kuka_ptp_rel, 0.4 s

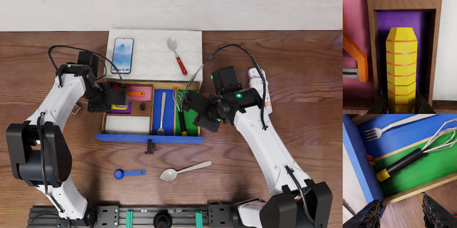R joints 14 90 72 -57 -21 -53, 308 -114 152, 14 39 -91, 93 -36 -1, 38. L joints -5 115 87 -60 11 89, 383 198 69, 2 -17 -98, -100 5 -3, 22. Camera 75 -21 866, 32 -1 -95, -1 -100 1

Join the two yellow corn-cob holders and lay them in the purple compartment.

L: PTP_REL {A1 0.15, A2 -0.26, A3 -0.36, A4 0.36, A5 0.18, A6 -0.03}
L: GRIP(0.0)
